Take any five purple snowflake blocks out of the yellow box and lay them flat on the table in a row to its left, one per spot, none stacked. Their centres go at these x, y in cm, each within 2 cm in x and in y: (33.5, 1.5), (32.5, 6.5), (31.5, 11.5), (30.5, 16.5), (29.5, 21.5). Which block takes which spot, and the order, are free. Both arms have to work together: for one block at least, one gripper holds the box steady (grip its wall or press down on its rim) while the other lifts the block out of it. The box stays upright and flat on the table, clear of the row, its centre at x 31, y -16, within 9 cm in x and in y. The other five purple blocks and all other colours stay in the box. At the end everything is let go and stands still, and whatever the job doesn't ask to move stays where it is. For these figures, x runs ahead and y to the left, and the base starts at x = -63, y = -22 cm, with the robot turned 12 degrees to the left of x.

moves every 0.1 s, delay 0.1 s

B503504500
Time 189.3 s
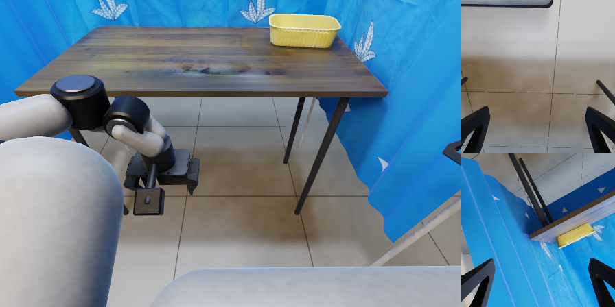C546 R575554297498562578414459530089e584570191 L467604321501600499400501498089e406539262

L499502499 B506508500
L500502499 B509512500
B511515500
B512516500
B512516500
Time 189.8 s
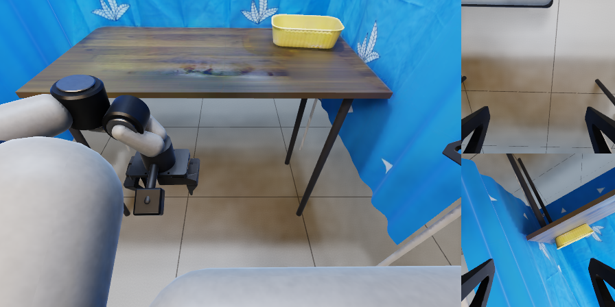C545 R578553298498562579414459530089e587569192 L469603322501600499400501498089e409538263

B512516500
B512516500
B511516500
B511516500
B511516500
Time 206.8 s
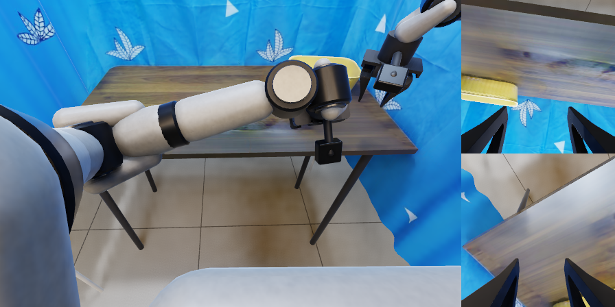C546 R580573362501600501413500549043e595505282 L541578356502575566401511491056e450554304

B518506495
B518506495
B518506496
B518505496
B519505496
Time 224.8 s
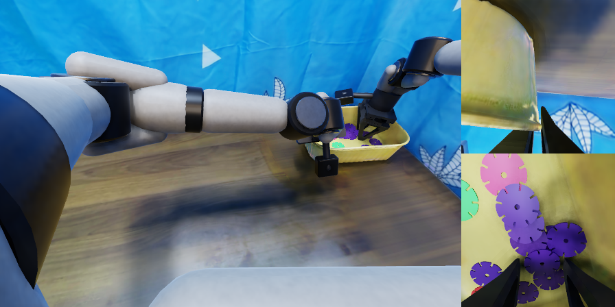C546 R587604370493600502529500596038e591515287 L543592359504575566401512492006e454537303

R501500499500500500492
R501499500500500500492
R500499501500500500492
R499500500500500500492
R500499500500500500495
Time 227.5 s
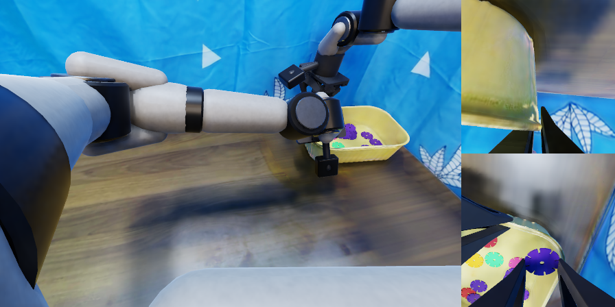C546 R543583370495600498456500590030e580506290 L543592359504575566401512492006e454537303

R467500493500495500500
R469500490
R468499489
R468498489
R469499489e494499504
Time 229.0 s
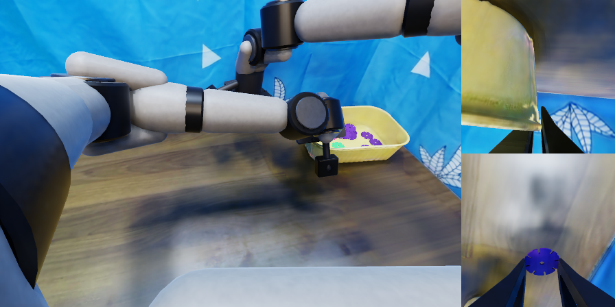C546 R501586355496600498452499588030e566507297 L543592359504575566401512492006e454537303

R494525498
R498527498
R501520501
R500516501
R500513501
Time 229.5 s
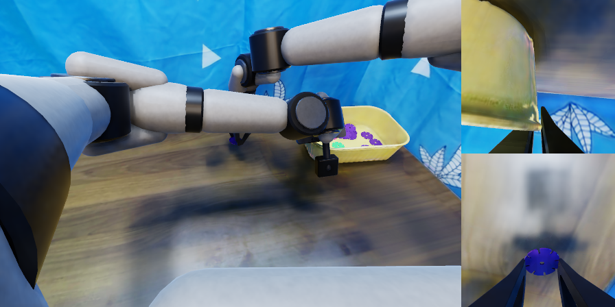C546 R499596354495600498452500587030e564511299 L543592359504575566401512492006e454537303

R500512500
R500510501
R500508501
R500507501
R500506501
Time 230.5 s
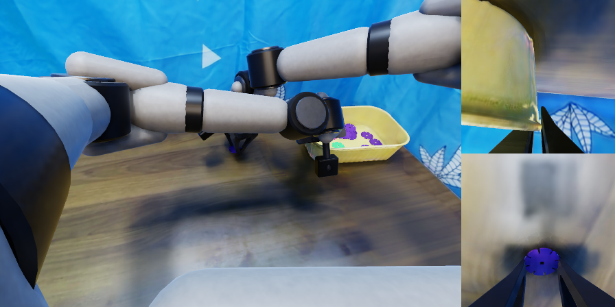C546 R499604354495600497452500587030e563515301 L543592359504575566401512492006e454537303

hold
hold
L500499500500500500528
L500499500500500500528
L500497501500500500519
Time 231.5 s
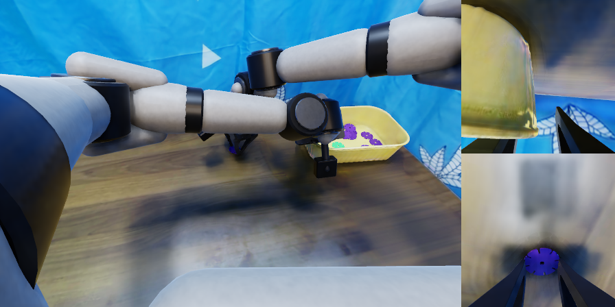C546 R499604354495600498452499588030e563516301 L543593359503575566401511492033e454536303

L501489487
L501478471
L498470462
L488467462
L478467468500500501500e478464487
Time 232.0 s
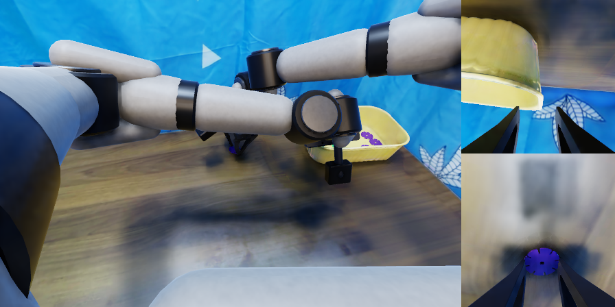C546 R499604354495600498452499588030e563516301 L544584347505575566401512493033e450532302

L461468479499499503500e467457479
L453465484
L449465487500500502500
L450466487500501502500e457458453
L450467486500501502500e462455445
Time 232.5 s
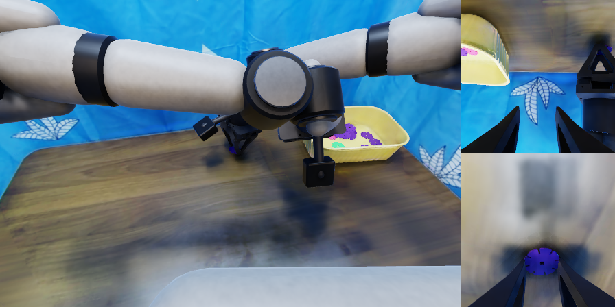C546 R499604354495600498452499588030e563516301 L525569335502577563401508493033e434516288

L450464486
L451464485500501501500
L451465486500500501500
L451466486500500502500
L451463485
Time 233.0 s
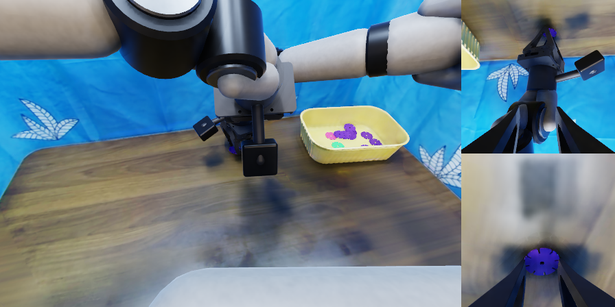C546 R499604354495600498452499588030e563516301 L498552326501579562400504496033e419499254

L452464485500500501500
L451464485500500501500
L450464488501500501500
L450465486500499501500
L453466486500499501500
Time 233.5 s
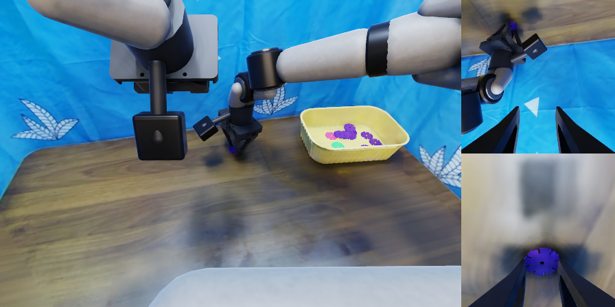C546 R499604354495600498452499588030e563516301 L477538318500580560400501499033e418496226

L456467487500500500500
L468476490
L479484493
L492493496
L497495499
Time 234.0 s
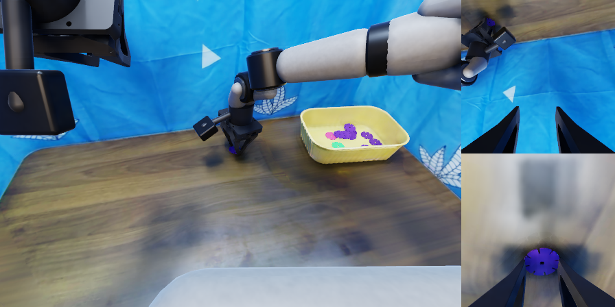C546 R499604354495600498452499588030e563516301 L460527313499581559400500499033e420498213

L500497500
L500497500
L501497500
L501497500
L500498499
L500498500
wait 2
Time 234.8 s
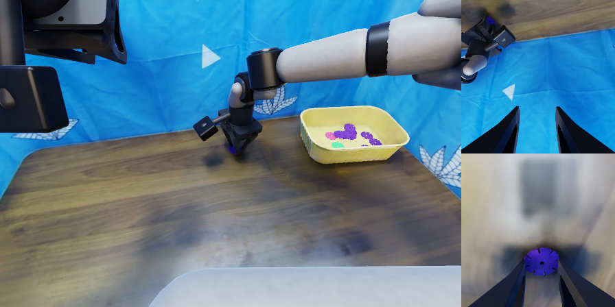C546 R499604354495600498452499588030e563516301 L461526313500580560400501499033e420498212

hold
R500499500500500500514
R500499500500500500513
R500499500500500500510
hold
hold
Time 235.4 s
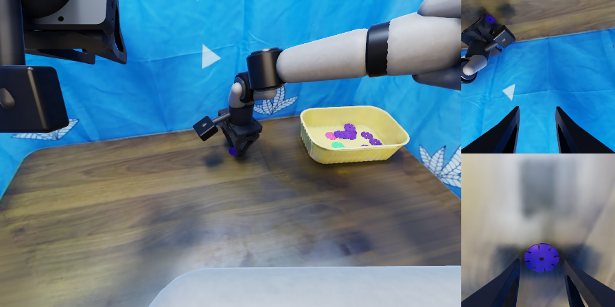C546 R499604354495600498452499588042e564515301 L461526313500580560400501499033e420498212

hold
R504493500
R507487500
R520477499499502500500
R533467500499503500500
R545464501500504499500
R550464501500505499500
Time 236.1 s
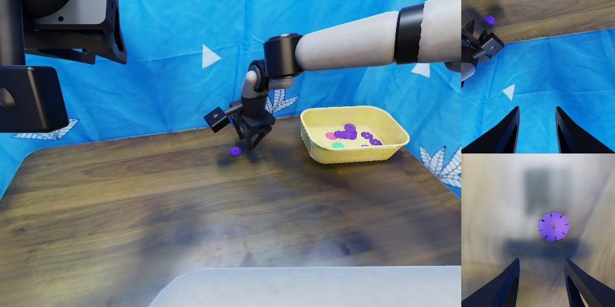C546 R508596354495600498454499589042e569510297 L461526313500580560400501499033e420498212

R550465499500505499500
R551465499500505499500
R544471499500505500500
R538478499500504500500
R526486497499502499500
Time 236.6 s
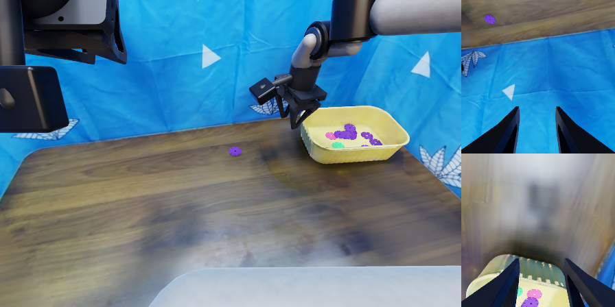C546 R534581356496600500462498593042e582501285 L460526313500580560400501499033e420498212

R524492497499503499500
R527495497499504500500
R532501497499504500500
R533505498499505499500
R530508499500504499500
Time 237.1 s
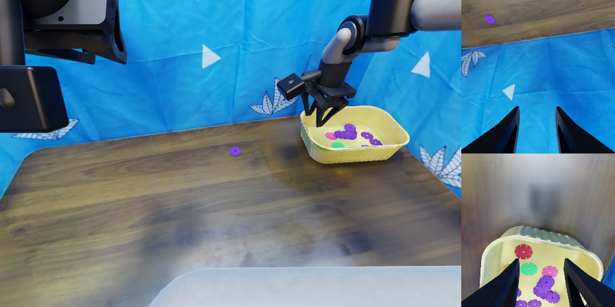C546 R547581355497600500468500595042e587500279 L460526313500580560400501499033e420498212

R529510500500504500500
R530512500500505500500
R531511500500505499500
R530511499500505499500
R529511500500505500500e511508495
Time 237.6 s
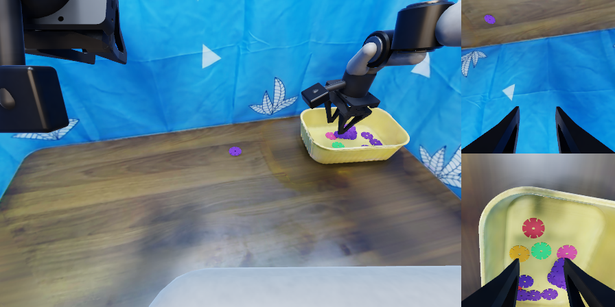C546 R560586356499600500475500597042e591502277 L460526313500580560400501499033e420498212

R529512500500504500500e511508495
R530513499500504500500
R529510500500505500500
R527509500500505500500
R518506500
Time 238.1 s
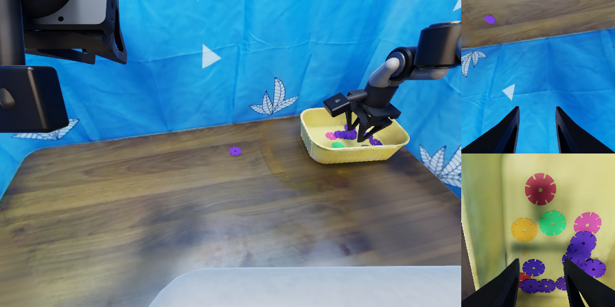C546 R575593356500600500483500599042e595505276 L460526313500580560400501499033e420498212

R514505500500502500500
R513504501
R515505500501502500500
R512504500
R508503500500502500500
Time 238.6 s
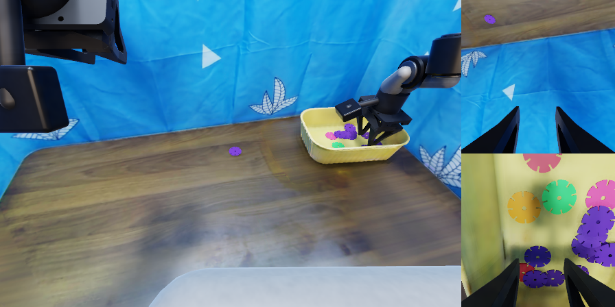C546 R582597356500600500487500599042e597507275 L460526313500580560400501499033e420498212

R506503500
R505503500
R504502501
R503502501
R503501501
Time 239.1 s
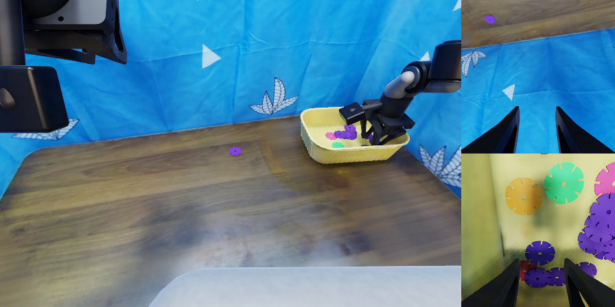C546 R586599356501600500488501599042e597508276 L460526313500580560400501499033e420498212

R501501500
R500502500
hold
hold
R499497501
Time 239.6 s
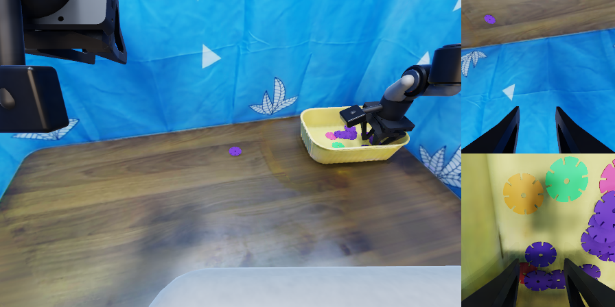C546 R586601356500600500488500599042e597509276 L460526313500580560400501499033e420498212

R500497501
R500498501
R500498501
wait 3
R500501500501503500500
R501503500501504500500
R501504499500505501500
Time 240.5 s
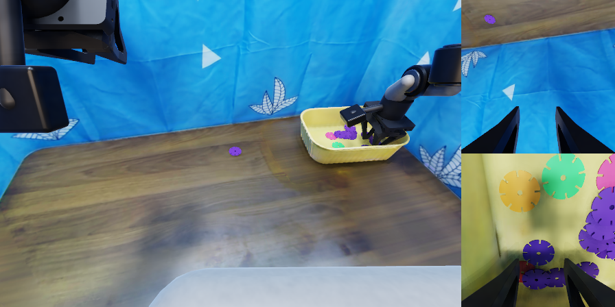C546 R587601357501600501491499600042e597509276 L460526313500580560400501499033e420498212

R499503498499503501500
R499503498
R499503499
R499503499
R499503499
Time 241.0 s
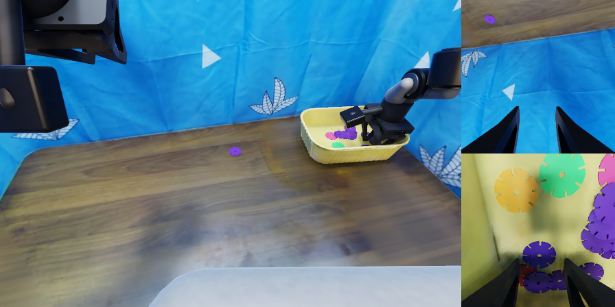C546 R587603356500600501493499600042e597510276 L460526313500580560400501499033e420498212

R499503500
R499504499
R499503500
R499502500
R499502500
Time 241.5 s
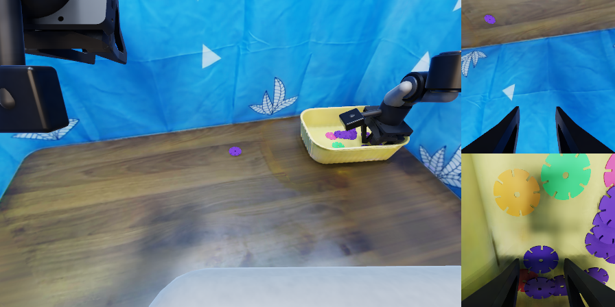C546 R587604356500600501493499600042e598510277 L460526313500580560400501499033e420498212

R499502500
R499503500
R499504500
R500500500
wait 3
R500500500
R500499500
R499499499500500500495
R499499499500500500495
R500499500500500500492
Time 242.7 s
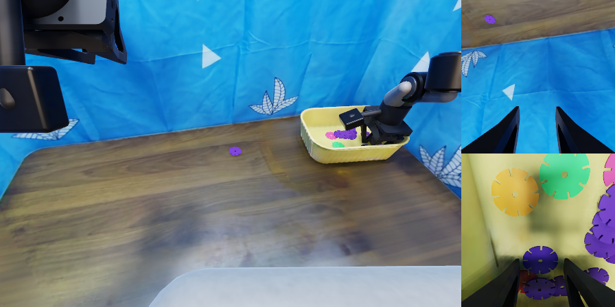C546 R587604357500600501494499600038e597511277 L460526313500580560400501499033e420498212

R500499500500500500492
R499499499500500500492
R499499499500500500492
R500499500500500500492
R500499500500500500495
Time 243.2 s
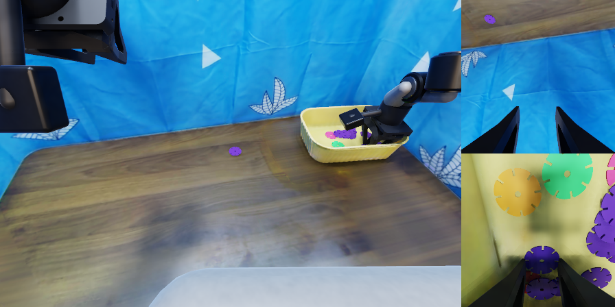C546 R587604357500600501494499600030e597511277 L460526313500580560400501499033e420498212

R500499500500500500495
R500499500500500500506
hold
hold
hold
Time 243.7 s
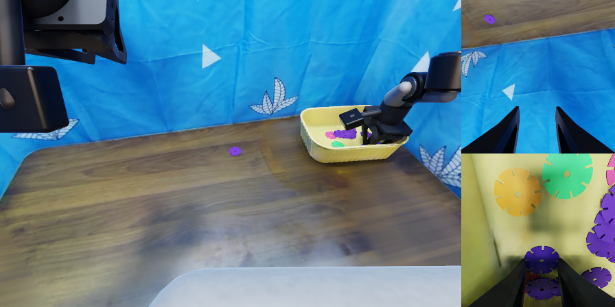C546 R587604357500600501494499600030e597510277 L460526313500580560400501499033e420498212

R497492500
R495486500
R482475500
R470465501
R459461503
R452463503
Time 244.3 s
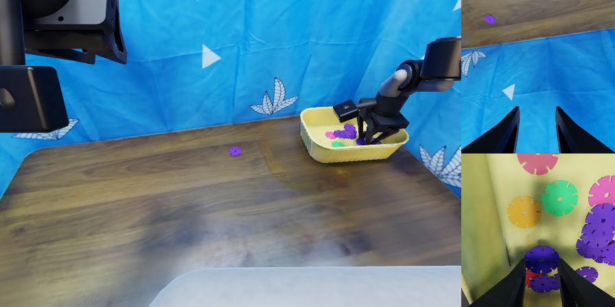C546 R580596356500600500495500600030e596507276 L460526313500580560400501499033e420498212

R448465502
R448464502
R455469503
R460476502
R472485499
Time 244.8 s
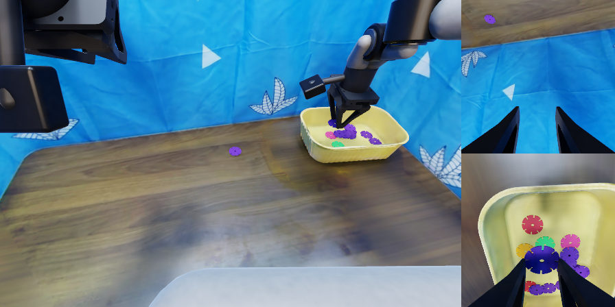C546 R558583357501600501495499600030e589501278 L460526313500580560400501499033e420498212

R472492499
R469495500
R466501500
R466506501
R469511501
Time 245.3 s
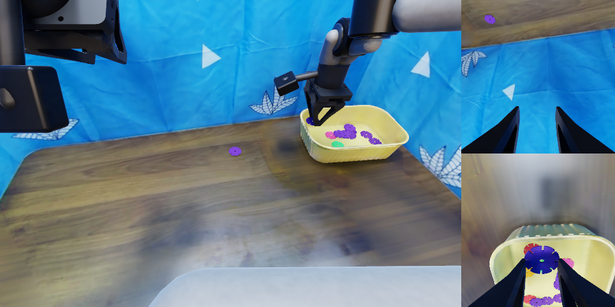C546 R544582356501600500495500600030e584501283 L460526313500580560400501499033e420498212

R471515500
R471516500
R471515501
R471515502
R471515502
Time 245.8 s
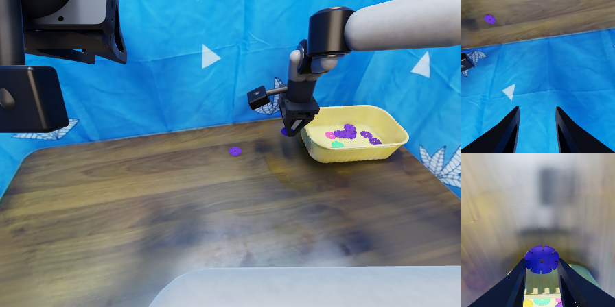C546 R529591356501600500494500600030e577506292 L460526313500580560400501499033e420498212

R471515501
R473514500
R482508500e493511510
R485506501e494510508
R486506502
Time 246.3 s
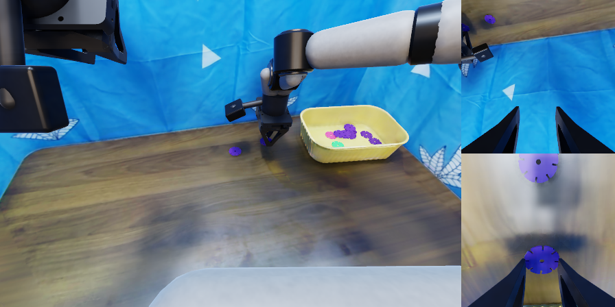C546 R519598356501600500494500600030e571512297 L460526313500580560400501499033e420498212

R485507500
R487504502
R491503503
R494502503
R494502502
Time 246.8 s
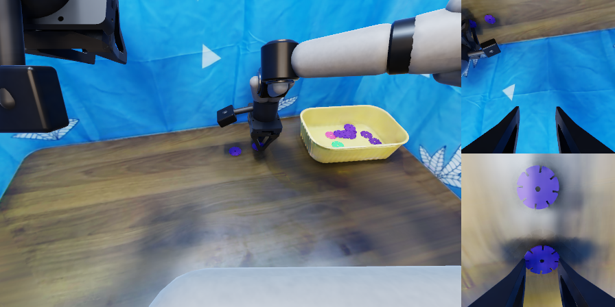C546 R514602355501600499494501600030e568516300 L461526313500580560400501499033e420498212

R495501503
R496501503
R496500503
R497500503
R498500503
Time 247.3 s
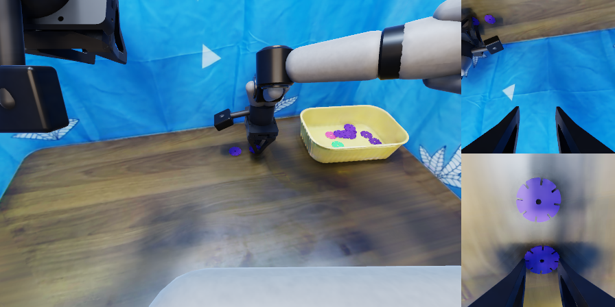C546 R513604356501600499494501600030e567517301 L461526313500580560400501499033e420498212

R499499503
R499498503
R499497502
R499497502
R499498502
R499498502
R499498502
R500498501
R500498501
R500498501
R500498501
R500498500
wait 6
R500499500500500500514
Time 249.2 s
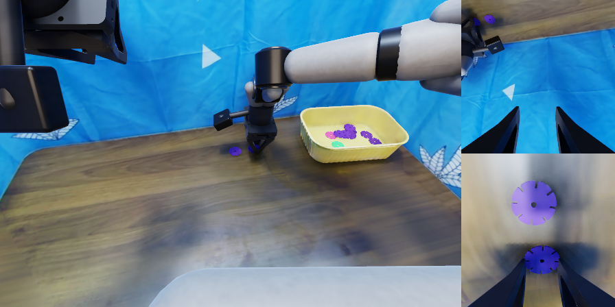C546 R512605356500600500494500600030e567518301 L461526313500580560400501499033e420498212

R500499500499500500513
R500499500500500500509
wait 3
R503492501
R507486501
R521475504
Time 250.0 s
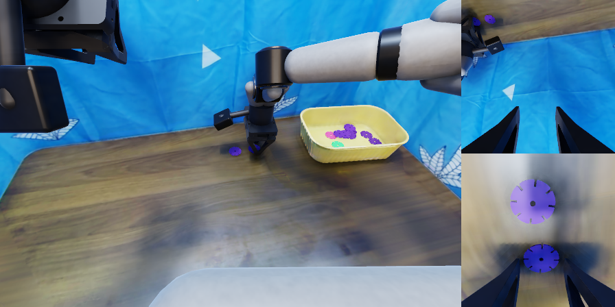C546 R513604356501600501494500600041e568517300 L461526313500580560400501499033e420498212

R534467507499499500500
R547464511
R552466511
R546474509
R540481507500500499500
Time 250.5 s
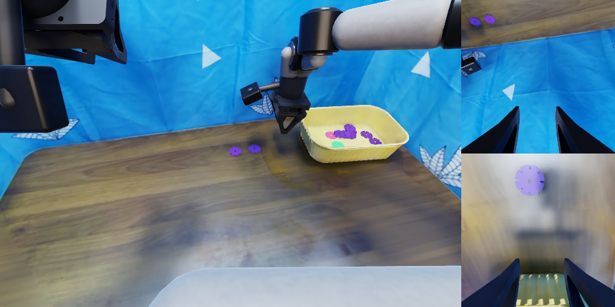C546 R532588362499600500493500600041e577507293 L461526313500580560400501499033e420498212

R530489504
R528496504
R531502504500499499500
R536509504
R535513504
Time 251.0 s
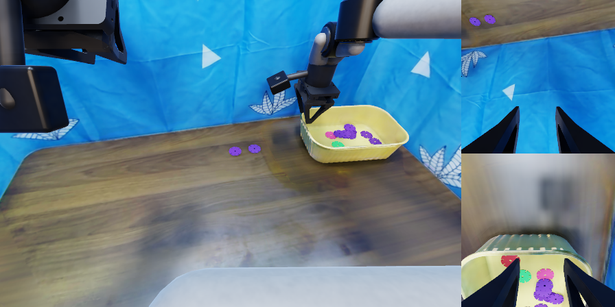C546 R544585365500600502490498600041e582505288 L460526313500580560400501499033e420498212

R533517503498500500500
R532516503
R533516503
R531515504499500499500
R520510502
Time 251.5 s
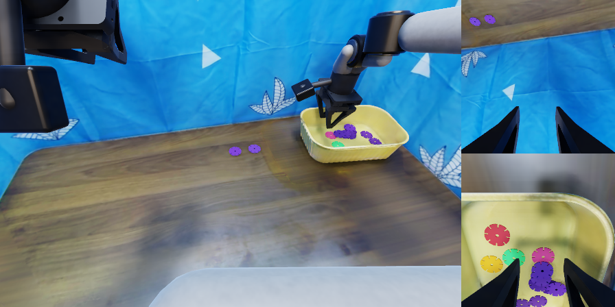C546 R561593368500600501490499599041e587509287 L460526313500580560400501499033e420498212

R517508501
R516508501
R518509501
R515507501
R510505502
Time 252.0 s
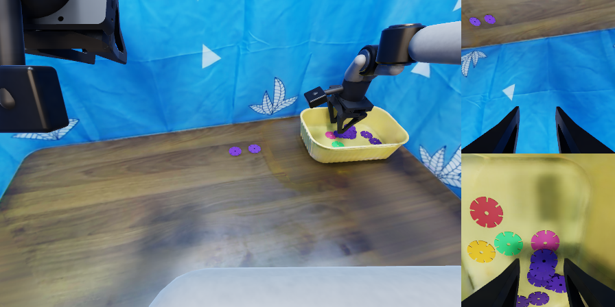C546 R568597369501600500490501599041e589512287 L460526313500580560400501499033e420498212

R507505502500499500500
R507505501
R506505501
R505504501
R505503501
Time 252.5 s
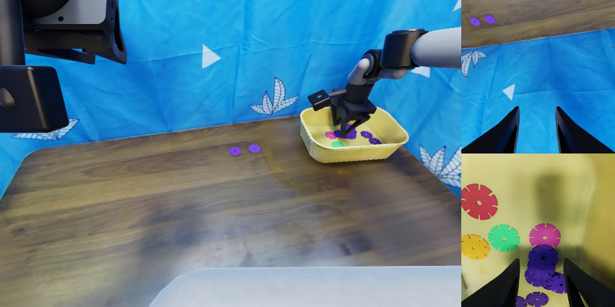C546 R571599369501600499489501599041e589513288 L460526313500580560400501499033e420498212

R503504501
R503505501
R502504500
hold
hold
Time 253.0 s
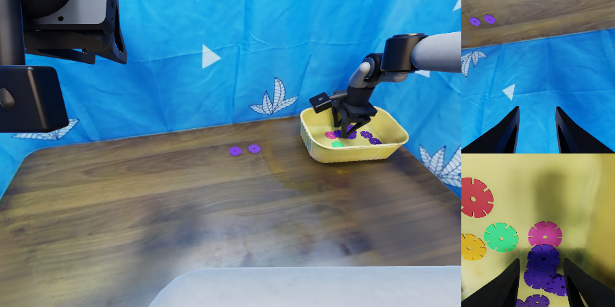C546 R572601369501600499489501599041e589514288 L460526313500580560400501499033e420498212

hold
R499502501
R499504501500500501500
R500504501
R500504501
R499503501
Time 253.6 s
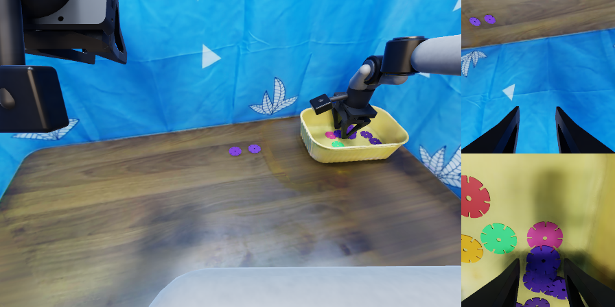C546 R572602370500600499489501599041e589515288 L460526313500580560400501499033e420498212

R498504501
R499504501
R499502501
R500501501
R499499501501500500495
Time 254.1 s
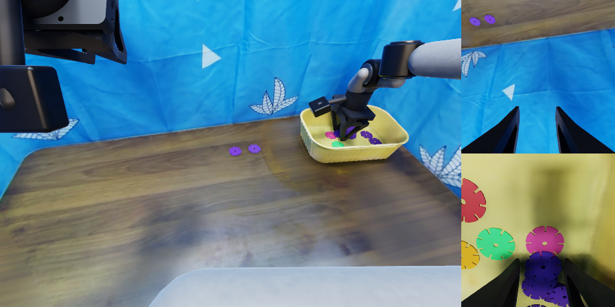C546 R572604370500600499489501599041e589516289 L460526313500580560400501499033e420498212

R499499501501500500495
R500499500500500500492
R499499500500499500492
R500500499500500500492
R500500499500500500492
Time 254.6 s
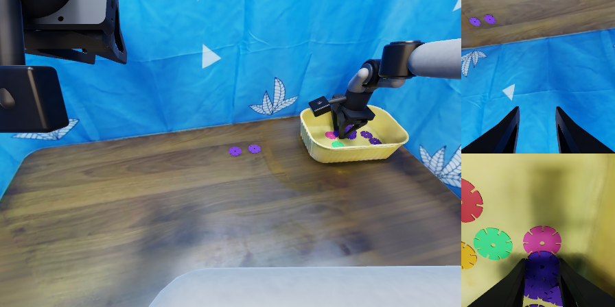C546 R572604370500600500489500599030e589516289 L460526313500580560400501499033e420498212

R500499500500500500492
R499499500500500500495
R500499500500500500506
hold
hold
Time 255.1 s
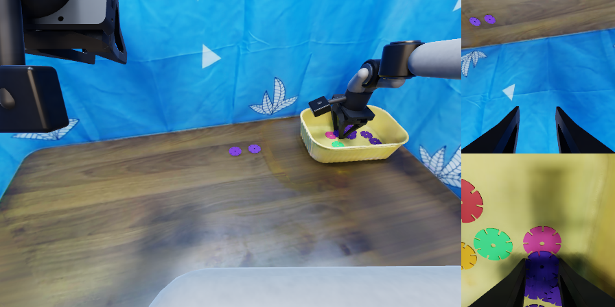C546 R572604370500600500489500599030e589516289 L460526313500580560400501499033e420498212

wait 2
R497493499
R495486498
R481475496
R470464494
R459462491
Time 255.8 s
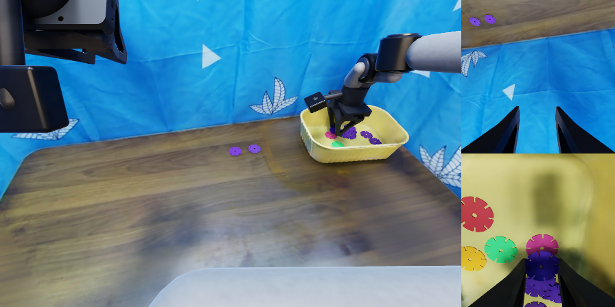C546 R565597369500600501489499599030e588512288 L460526313500580560400501499033e420498212

R454464490
R456472490
R462478491
R471483493
R470490493
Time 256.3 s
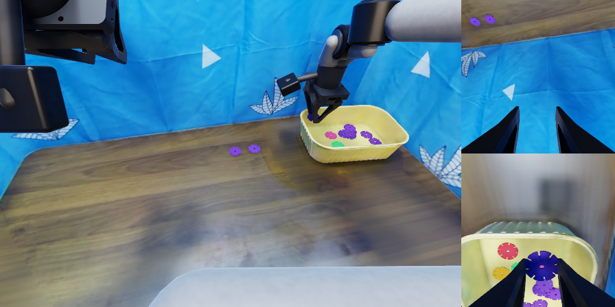C546 R547586365500600501489499599030e584506288 L460526313500580560400501499033e420498212

R467497491
R464503491
R466506493
R468507494
R467508493
